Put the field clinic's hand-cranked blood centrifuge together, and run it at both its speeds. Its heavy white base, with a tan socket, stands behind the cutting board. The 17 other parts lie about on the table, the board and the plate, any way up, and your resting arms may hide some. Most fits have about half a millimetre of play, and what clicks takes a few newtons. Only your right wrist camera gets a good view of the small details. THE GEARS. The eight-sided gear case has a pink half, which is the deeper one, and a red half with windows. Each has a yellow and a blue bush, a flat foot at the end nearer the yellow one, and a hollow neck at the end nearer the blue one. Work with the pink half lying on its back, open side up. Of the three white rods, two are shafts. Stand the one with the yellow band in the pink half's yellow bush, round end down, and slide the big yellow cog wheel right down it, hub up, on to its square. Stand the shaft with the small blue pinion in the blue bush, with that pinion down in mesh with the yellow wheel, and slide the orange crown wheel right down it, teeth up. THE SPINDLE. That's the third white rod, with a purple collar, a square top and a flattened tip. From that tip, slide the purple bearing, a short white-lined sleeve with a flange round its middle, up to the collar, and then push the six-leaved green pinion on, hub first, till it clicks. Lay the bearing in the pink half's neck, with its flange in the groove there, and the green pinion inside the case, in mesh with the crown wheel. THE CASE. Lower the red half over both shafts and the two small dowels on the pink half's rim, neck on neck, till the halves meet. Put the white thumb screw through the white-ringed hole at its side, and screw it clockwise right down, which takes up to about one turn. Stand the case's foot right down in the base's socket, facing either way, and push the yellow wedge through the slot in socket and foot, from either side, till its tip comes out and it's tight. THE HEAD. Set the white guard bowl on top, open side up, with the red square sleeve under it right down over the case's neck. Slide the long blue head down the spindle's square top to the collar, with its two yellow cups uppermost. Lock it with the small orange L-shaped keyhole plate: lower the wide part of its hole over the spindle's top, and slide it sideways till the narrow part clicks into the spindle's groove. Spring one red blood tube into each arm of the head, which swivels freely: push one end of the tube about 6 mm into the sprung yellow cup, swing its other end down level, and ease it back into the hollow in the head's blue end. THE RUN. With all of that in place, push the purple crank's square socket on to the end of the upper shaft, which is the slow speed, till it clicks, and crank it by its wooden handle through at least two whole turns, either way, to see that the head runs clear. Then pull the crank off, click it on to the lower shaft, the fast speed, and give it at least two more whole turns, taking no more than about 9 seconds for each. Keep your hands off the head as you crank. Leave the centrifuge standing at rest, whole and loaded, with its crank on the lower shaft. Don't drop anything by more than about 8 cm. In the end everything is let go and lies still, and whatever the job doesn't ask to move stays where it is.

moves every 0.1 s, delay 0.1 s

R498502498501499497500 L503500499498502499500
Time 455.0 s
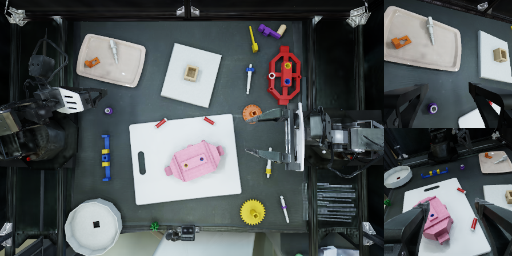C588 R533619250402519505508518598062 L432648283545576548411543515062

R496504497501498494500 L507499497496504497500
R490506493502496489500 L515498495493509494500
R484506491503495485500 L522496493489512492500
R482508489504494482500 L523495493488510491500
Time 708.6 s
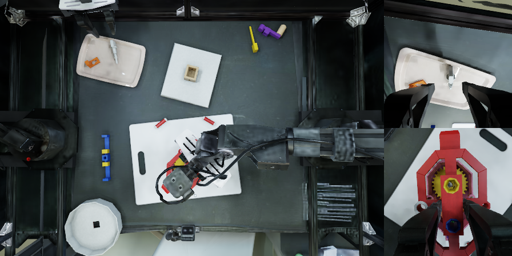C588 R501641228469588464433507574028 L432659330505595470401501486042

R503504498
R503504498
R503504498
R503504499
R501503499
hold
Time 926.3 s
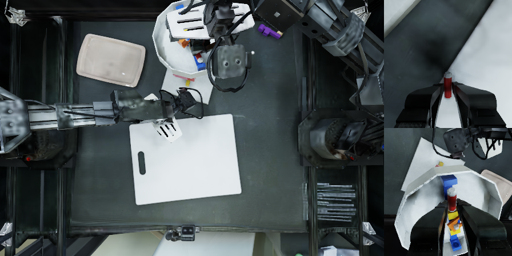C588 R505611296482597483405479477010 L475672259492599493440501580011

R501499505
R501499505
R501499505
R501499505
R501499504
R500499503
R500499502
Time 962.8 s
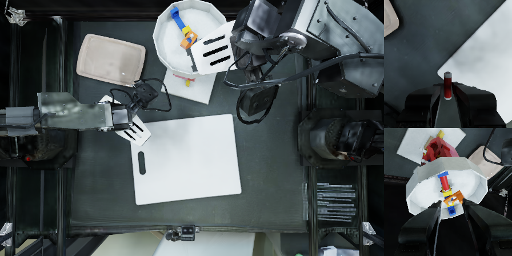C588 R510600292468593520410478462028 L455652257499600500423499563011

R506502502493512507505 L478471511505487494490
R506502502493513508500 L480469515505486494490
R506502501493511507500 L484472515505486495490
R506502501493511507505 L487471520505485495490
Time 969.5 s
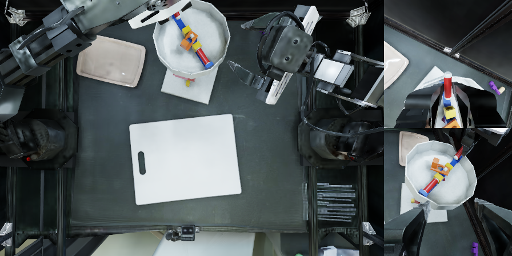C588 R522596294429552548533463587060 L491608320505588547412526461011

R499503501 L500496500
R499504501 L500495500
R499503501 L500496500
R499504501 L500495500
R499503501 L500495500
L500495500
L500495500
R500502500 L500495500
L500496500
L500496500
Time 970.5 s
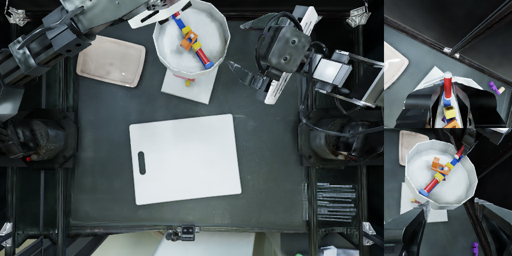C588 R522596294429552548532463587060 L491607320505588548412526461011

L501498499
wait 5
L500500500
L501501500499499500490
L502506499498499499490
L503511498497499499490
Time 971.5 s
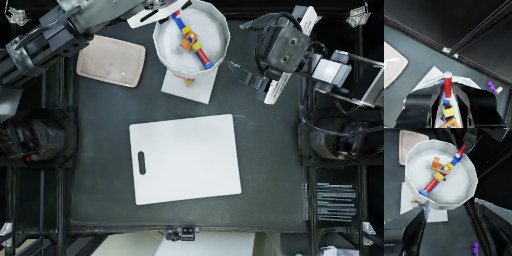C588 R521596294429552548532463587060 L492606320506588548413528460011

L502511499
L501512498497499501490
L500514498497499501490
L501514498497499501490
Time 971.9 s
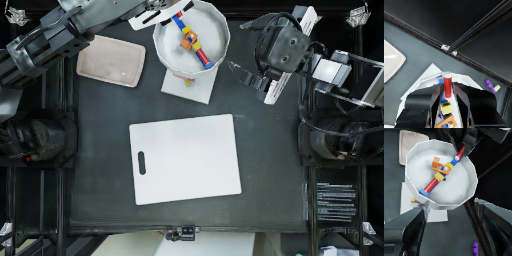C588 R521596294429552548532463587060 L493607319508588546414529459011

L501514497498500502490
L501514497
L501514496
L502513495
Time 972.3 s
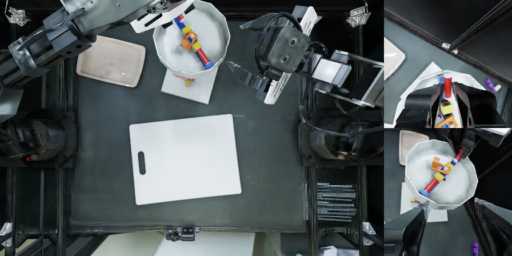C588 R521596294429552548532464587060 L494609318508589546414529458011

L501510497
L500509499
L499509500
L499509500
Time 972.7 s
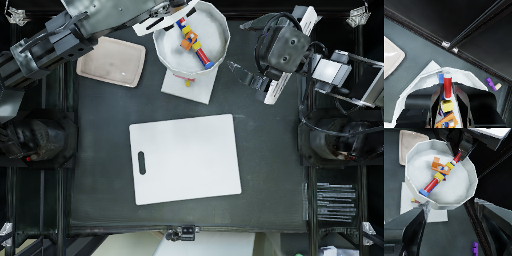C588 R521596294429552548532463587060 L494609317508589545414529458011

L499509500
L499509500
L499509500
L499509500
L499509500
L499508500
L500506500
L501504500
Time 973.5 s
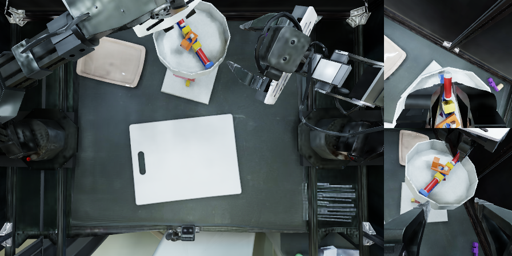C588 R521596294429552548532463587060 L494611317507589545414528458011

L501504500
L500504501
L500504501
L500504501
L501504500
L500504501
L500504501
L501504500
L501504500
L501504500
L501504500
L500504501
L500503500
L500502500
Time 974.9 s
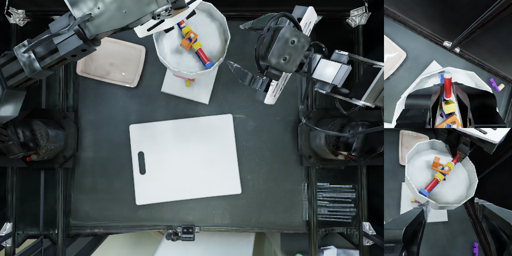C588 R521596294429552548532463587060 L494611317507589545413528458011

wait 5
L501501499499500500490
L501501499
L501501498498500499490
L503499497
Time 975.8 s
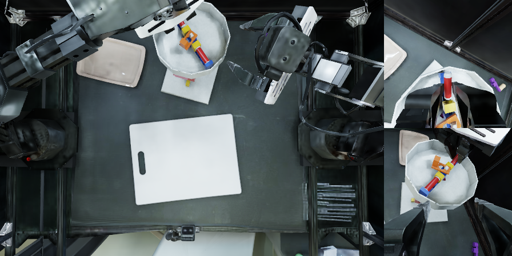C588 R521596294429552548532463587060 L494612317506589544413527458011

L503499496
L504498495500500498490
L505497494
L506497492499501498490
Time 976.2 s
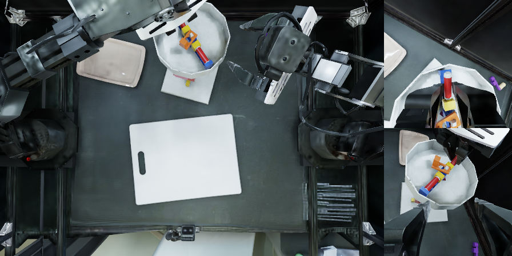C588 R521596294429552548532463587060 L495613316507590543414527458011

L505497492
L505497491
L506497490
L505497492
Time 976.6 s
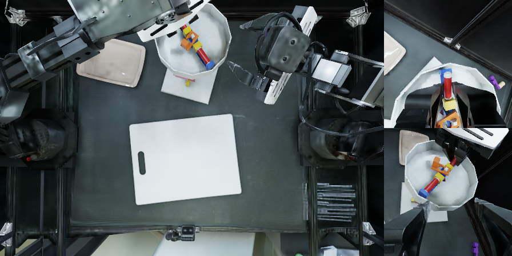C588 R521596294429552548532463587060 L495613315507590543414527457011

L505497493
L505497493
L505497494
L505497494
L504497494
L505497494
L505497494
L505497494
L505497494
L504497495
L504498495
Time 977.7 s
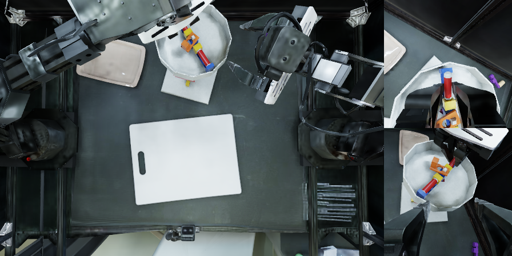C588 R521596294429552548532463587060 L496613314507590543414527458011

L503498496
L503498497
L503498497
L503498496
L502498497
L502498497
L502498497
L502498497
L502498497
L502498497
L502498497
L502498498
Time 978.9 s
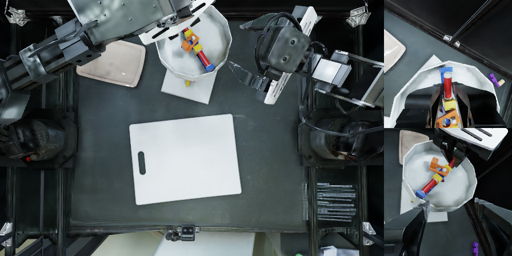C588 R521596294429552548532463587060 L496613314508590543414528458011

L501498499
hold
hold
hold
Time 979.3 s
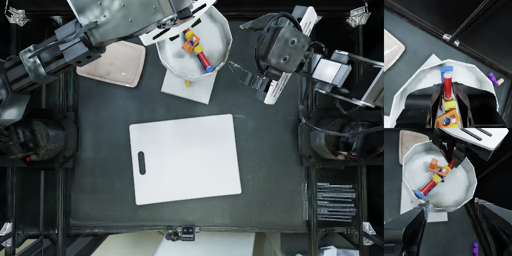C588 R522596294429552548532463587060 L497612313509590543414528458011

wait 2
L500500501499500499490
L500500501498501498490
L500501501495501496490
L499501502492501495490
L497502502491501494490
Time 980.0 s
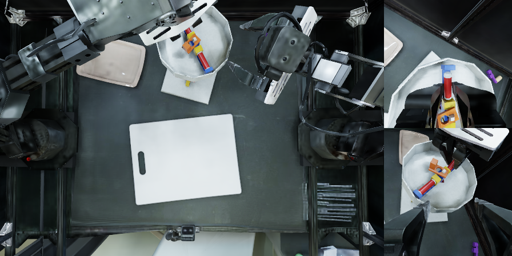C588 R522596294429552548532463587060 L498612313512591539414529457011

L497502502491502494490
L497501501490502494490
L497502501490502494490
L497502501490502494490
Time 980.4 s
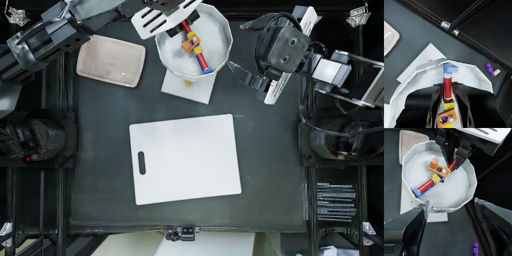C588 R522596294429552548532463587060 L498613313519594529416531455011

L498502500490502494490
L497502501491502495490
L497501501493502496490
L497501500496501498490
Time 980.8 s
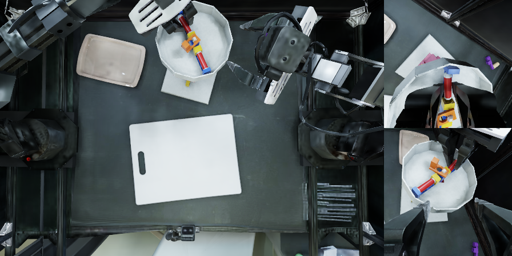C588 R522596294429552548532463587060 L498614313526595518417532453011

L497500501
L497499500
L497499500
L497499500
L497499500
L497499500
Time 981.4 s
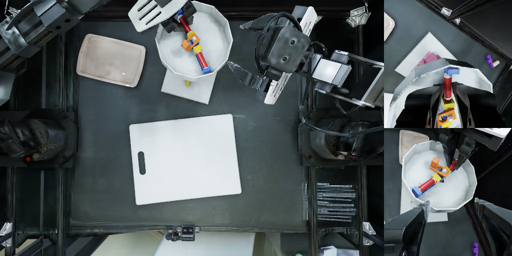C588 R522596294429552548532463587060 L498614313527595516418532453011

L497500500
L498500501
hold
L499499502
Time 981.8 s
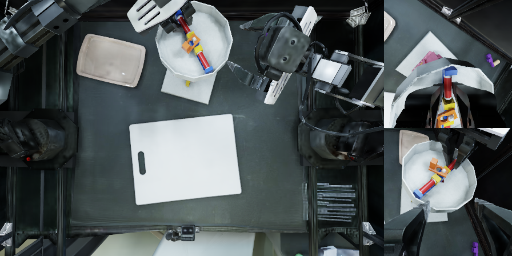C588 R522596294429552548532463587060 L498614313528595515418532453011

hold
L499499502
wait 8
L500500500499501499490
hold
hold
L499500500499501499490
hold
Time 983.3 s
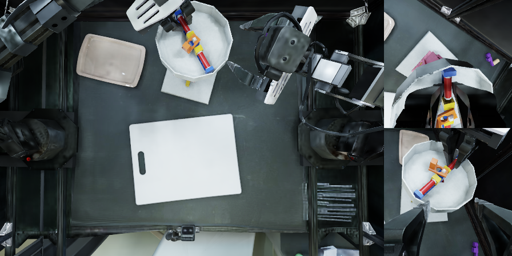C588 R522596294429552548532463587060 L497614313529595514417532454011

hold
hold
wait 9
L500500500499501500490
L500500500
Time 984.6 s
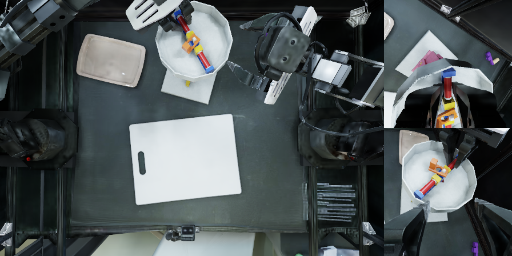C588 R522596294429552548532463587060 L497614313530595513417532454011

L500500502
L499500503
L499500504
L499501506
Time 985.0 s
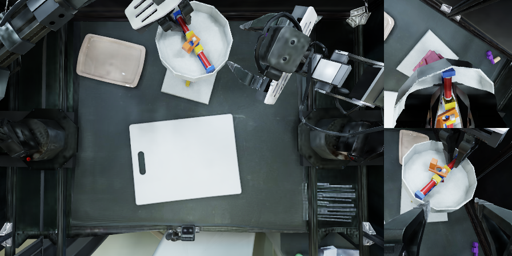C588 R522596294429552548532463587060 L497614313530595512417532455011

L498501506
L499500505
L499500504
L500500504
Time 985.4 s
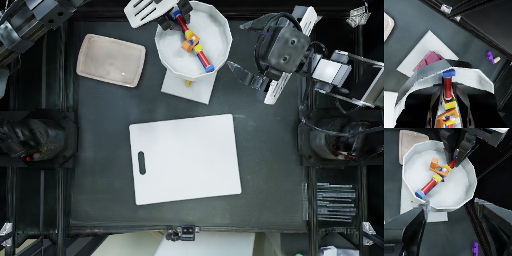C588 R522597294429552548532463587060 L496614314530595512417532455011

L500500504
L500500504
L500500504
L500500504
L500500503
L500501503
L500501503
L500501502
L500501502
L500501502
L500502502
L500502502
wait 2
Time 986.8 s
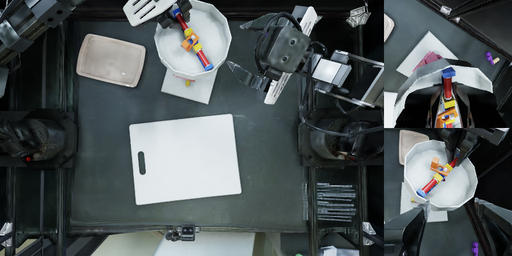C588 R522597294429552548532463587060 L496613314530595512417532455011

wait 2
L500501500500500500505
hold
L500501500500500500514
L500501500500500500508
L500502499500500500508
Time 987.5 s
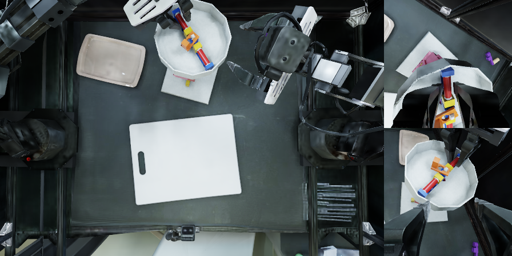C588 R522597294429552548532463587060 L496614315530595512417532455018

hold
L498494498
L497486498
L495475497
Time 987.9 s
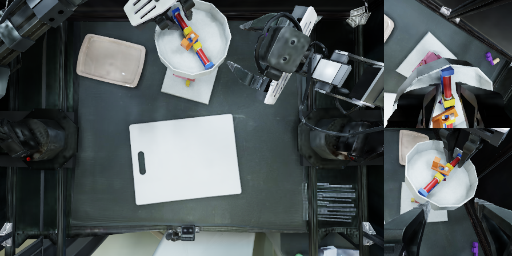C588 R522597294429552548532463587060 L496613315530595512417532455022

L494469497
L494470497
L494474497
L496484499
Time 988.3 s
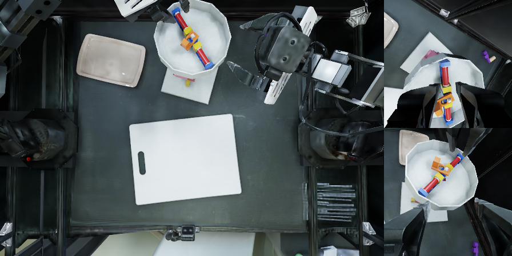C588 R522597294429552548532463587060 L494603314530595512416532455022

L498492500
L499497500
L499497500
L499498500
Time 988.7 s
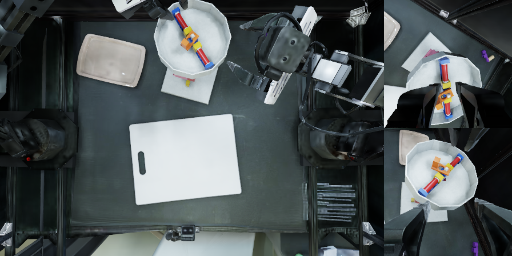C588 R522597294429552548532463587060 L494601313530595512416532456022

L499498500
L499498500
L499498500
L499498500
L499498500
L500498500
L499498500
hold
R503503502497503500500 L495496498501502499500
R506506505495505500500 L490494495502504498500
R512512510491510500500 L481491489506509495500
R518518516488514499500 L474489485509513492500
R522523520485517498500 L471491483512514491494
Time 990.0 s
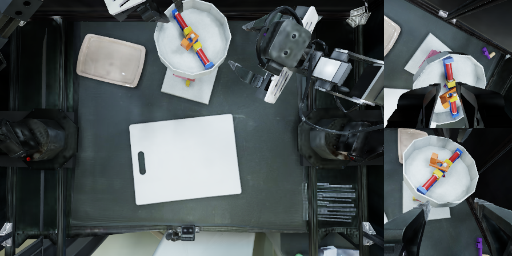C588 R524599296434556549540471587060 L490601311534593515413537467022

R524525520484518498500 L471497482513514491494
R524525520484518498496 L473504482513514492493
R524525519484517498500 L475508482514515493500
R524524519484517498495 L477513481514515493495
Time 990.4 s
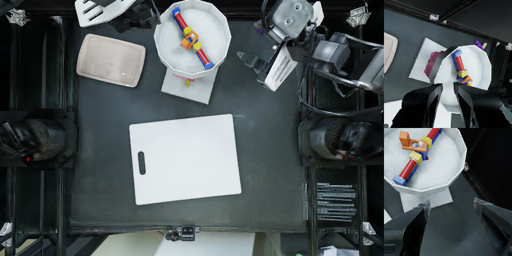C588 R532607303445567550556486581057 L480601305546586522413549490014

R523524519484518499500 L479517481514515493500
R523523518484518499500 L481521481514515494500
R522522518484518498500 L483525481515515495500
R522520519484518499495 L486530481515514496500
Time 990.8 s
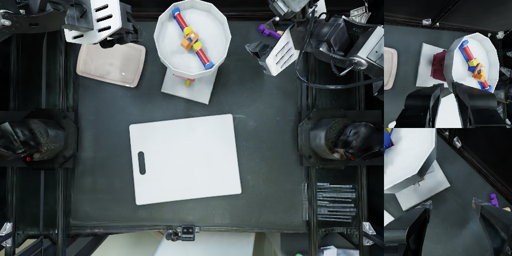C588 R539615308456577547570498571055 L473606301555579527417554513011

R522519520484517499495 L488533481515514496500
R521517520485517500495 L490538483515515498494
R521518520485518500500 L492540485516515499494
R521517519485518500500 L495542487516514500493
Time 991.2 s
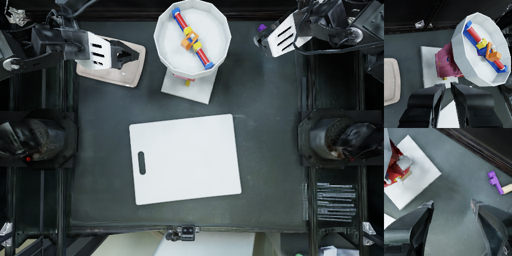C588 R547624315468587537585509552049 L469618296564570532424551541002

R521517519485517499500 L497544487515514501500
R514509514491512500500 L498532490510510501500
R514509513491512500500 L500532493509509502500
R515512514489513500500 L502539493511511503500
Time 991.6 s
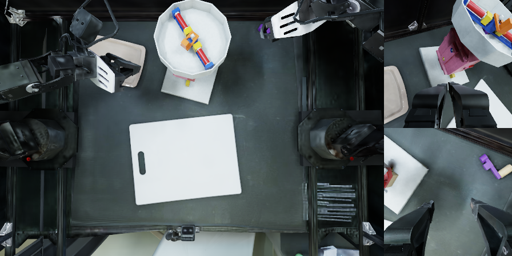C588 R553630319474592529592514537049 L468627294568565534430543557000

R513508513491511500500 L502533493508509503500
R515509515490512500494 L505535494509509503500
R515511515489513500494 L507540496511510504500
R513509513492511500500 L505534496509508503500
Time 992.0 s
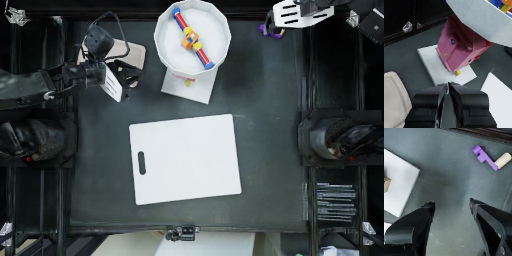C588 R558635324479596519596517520044 L470639293570562534437531572000

R515510514491512499500 L508534497510509504500
R516512515489514499500 L510539498513511505500
R514508513491511500500 L508531497509508504500
R515508514491512500500 L510530499509507503500
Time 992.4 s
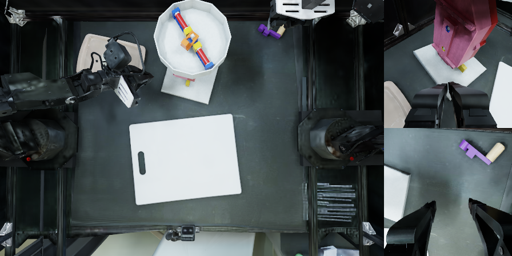C588 R562640327483598511598517506044 L473648294571561535445518581000

R516511516489513500500 L513535502512509503500
R513508512492510500500 L510527500509507502500
R516509514491512500500 L509525499507505501500
R516511515489514500500 L510526500507505501500
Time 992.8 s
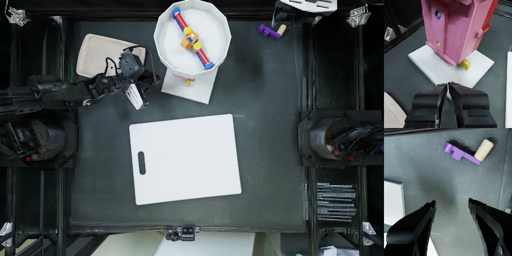C588 R567645332484599500598516490044 L477657296573558536452505588000

R520515518486516499500 L507524499505503501500
R522515519485517499500 L504518498
R522515520486517499500 L502509498
R522515519486517499500 L501505497
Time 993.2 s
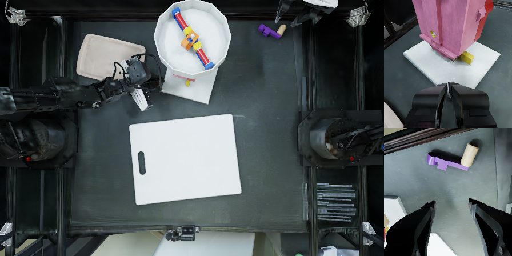C588 R573652337485598486595510471044 L479664296573557537455501589000

R515507513491511500500 L501502498
R513506511492510500500 L501502498
R512506511493510500500 L501501497
R513506512493510500500 L500501498
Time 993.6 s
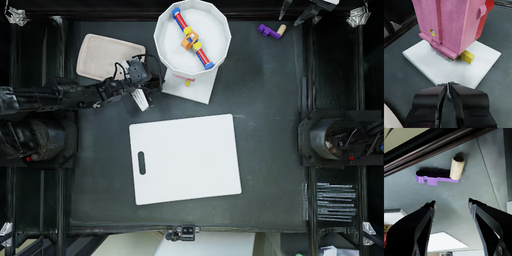C588 R578657341484596476590504457044 L479664296573557537455501589000

R510501509496507500500 L500501497
R507502506497505500500 L501501497
R504502504498504500500 L500501498
R504503503498503500500 L500501497
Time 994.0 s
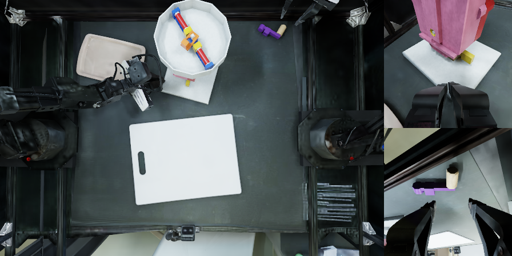C588 R581661343482594470586501450044 L479664296573557537454501589000

R505502504499503500500 L500501497
R504499504 L500501497
R503499503 L500501497
R502500501 L500501497
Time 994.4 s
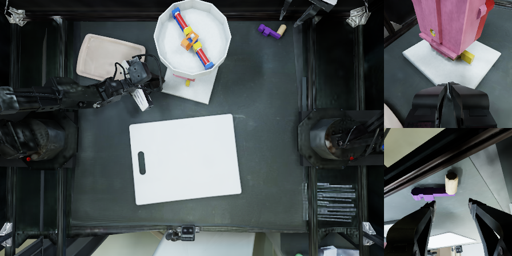C588 R581663344482593469585499448044 L479664296573557537454501589000

R501502500 L500501497
R502501499 L500501497
R503500498 L500501498
R503500497 L499502498
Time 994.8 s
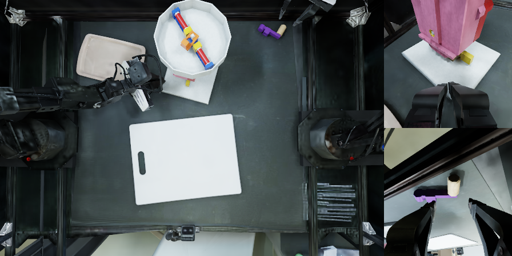C588 R581664345482594470585500448044 L479664296573557537455501589000

R503500497
R503500497 L499502499
R503500497 L499502499
R503499497 L499502499
R504499497 L499502499
R504499497 L499502499
R504499497 L499502499
R504499497 L499502499
R504499497 L499502499
R504499497 L499502499
R503499498 L499502499
R503499499 L499502499
R503499499 L499502499
R503499499 L498503499
R503499499 L499502499
R503499499 L499502499
R503499500 L499502499
R503499499 L499502499
R503499499 L499502499
R503499500 L499502499
R504499500
R504499500
R503502499
R503505498
R503512495
R503516495
R504512499
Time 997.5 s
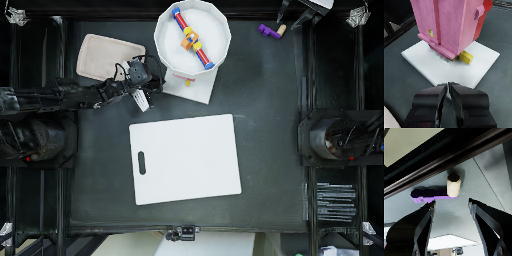C588 R580666342482593469585499448044 L479664296573557537455501589000

R504512500
R505511500
R505511500
R506507501
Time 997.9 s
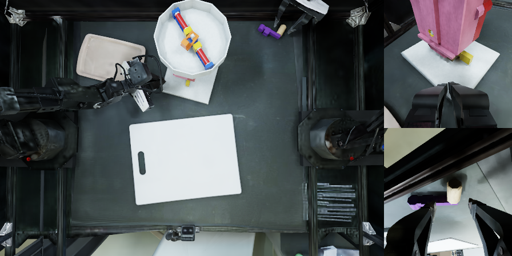C588 R579670341482593469585499448044 L479664296573557537455501589000

R506507502
R507508501
R506508501
R506507502
